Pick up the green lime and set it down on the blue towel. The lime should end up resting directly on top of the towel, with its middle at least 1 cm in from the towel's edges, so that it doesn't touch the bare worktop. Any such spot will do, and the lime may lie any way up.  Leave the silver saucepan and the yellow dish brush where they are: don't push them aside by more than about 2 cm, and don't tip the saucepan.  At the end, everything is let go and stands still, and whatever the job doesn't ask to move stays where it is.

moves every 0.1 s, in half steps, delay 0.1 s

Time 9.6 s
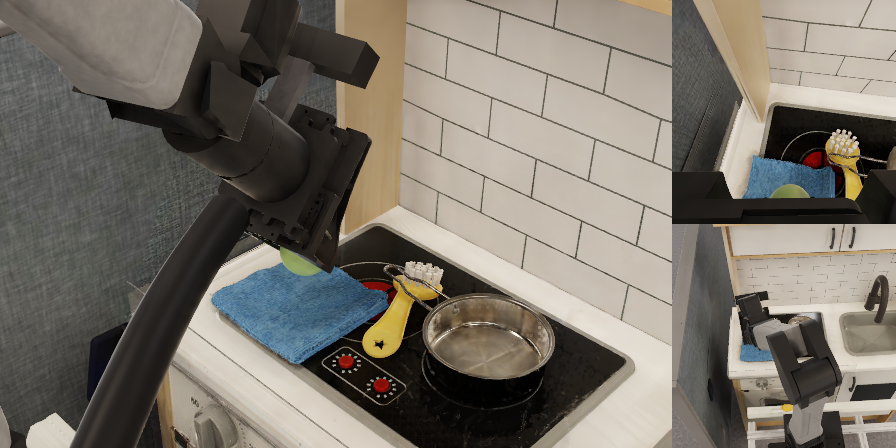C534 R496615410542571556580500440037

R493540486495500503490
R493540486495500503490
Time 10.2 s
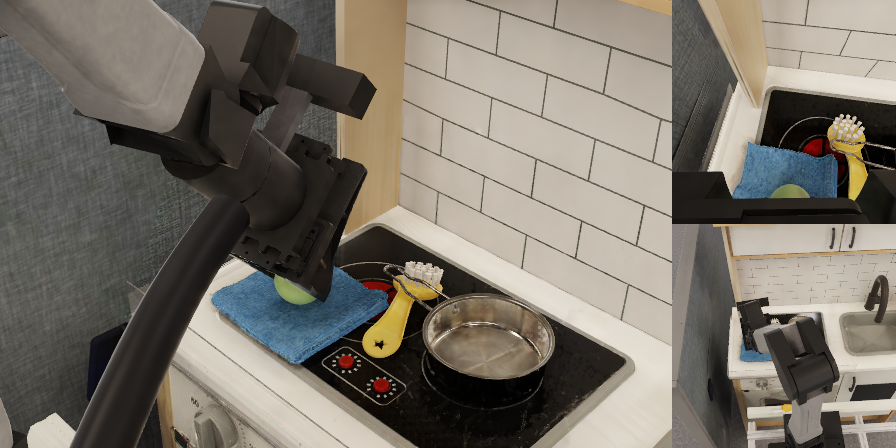C534 R495621408541574554580499440037

hold
hold
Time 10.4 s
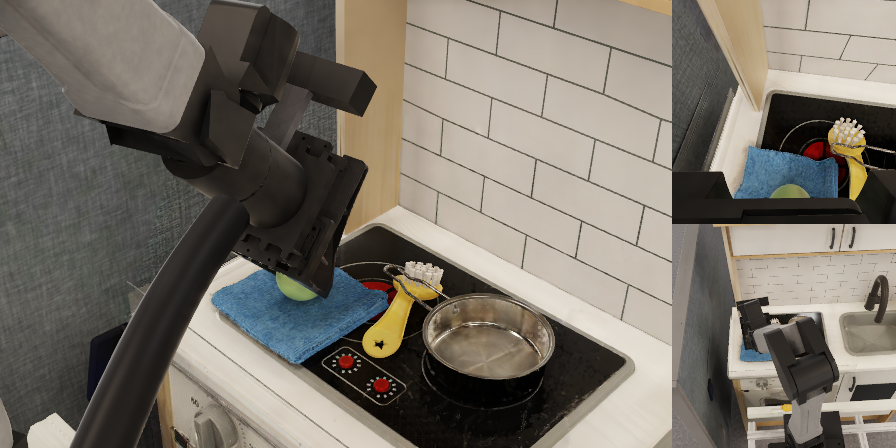C534 R495620408541573555580499440037

hold
hold
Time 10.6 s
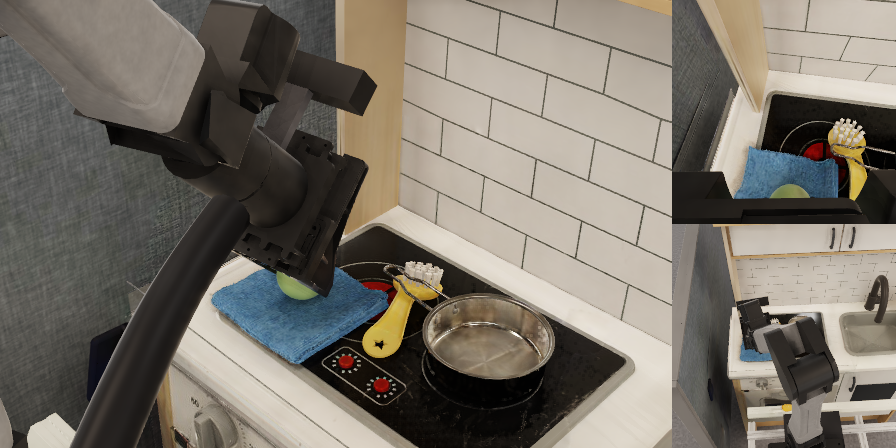C534 R495620408541573555580499440037

R498500499500500500537
R498500499500500500537
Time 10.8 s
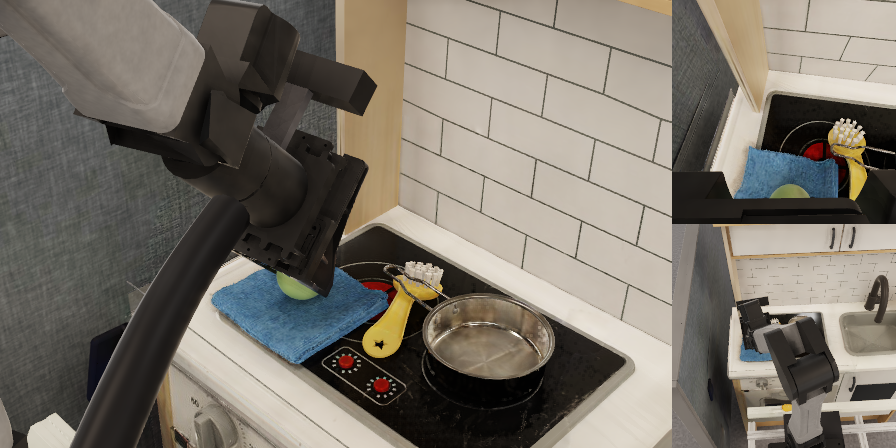C534 R495620408541573555580499440041

R498500499500500500528
R498500499500500500507
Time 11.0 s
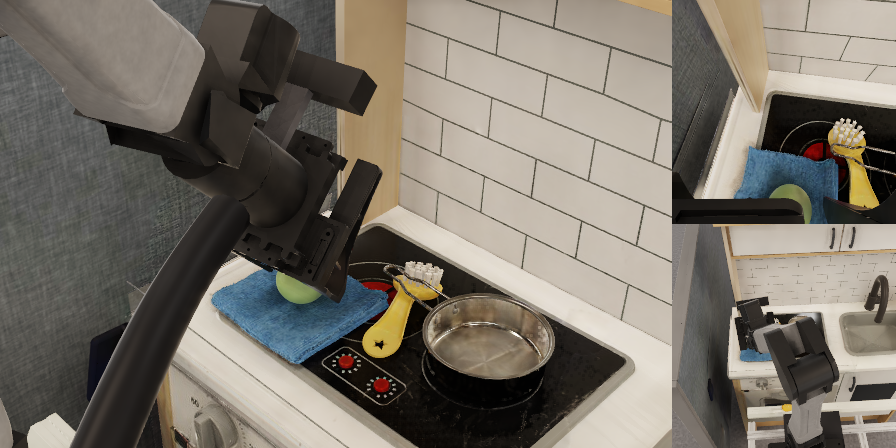C534 R495620408541573555580499440071

hold
hold
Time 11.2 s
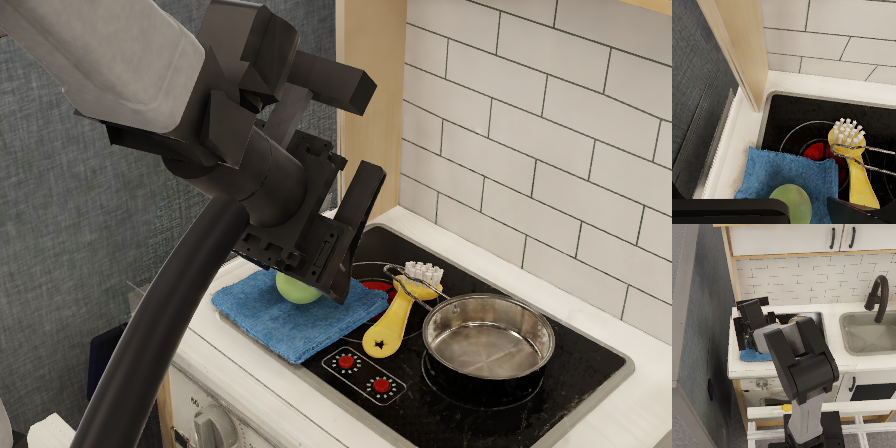C534 R495620408541573555580499440074

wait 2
R497480495
R492460491
R486430480
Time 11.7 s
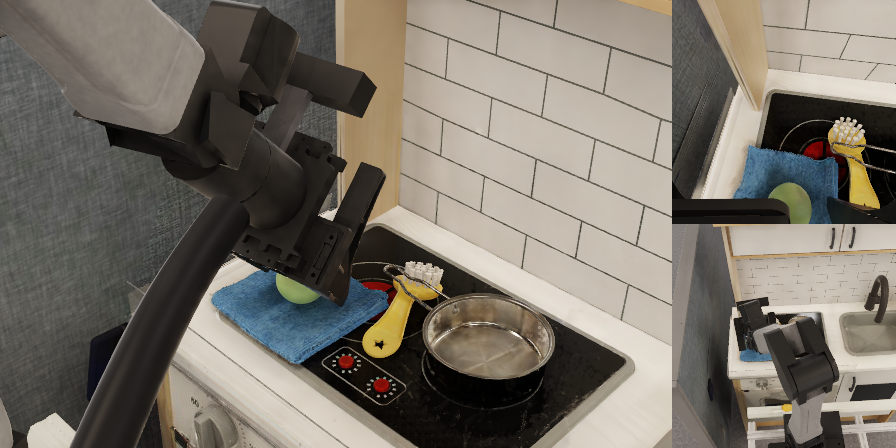C534 R495620408541573555580499440074

R478404470
R472390465
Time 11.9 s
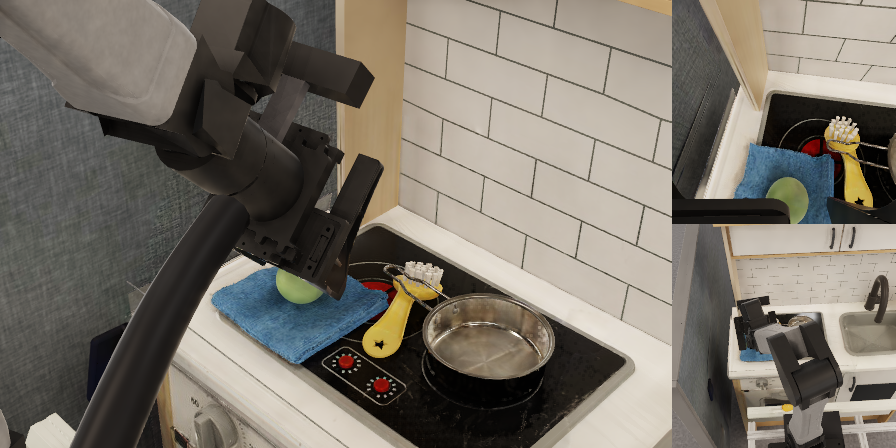C534 R494616406541573555580500440074

R469388463
R479422472
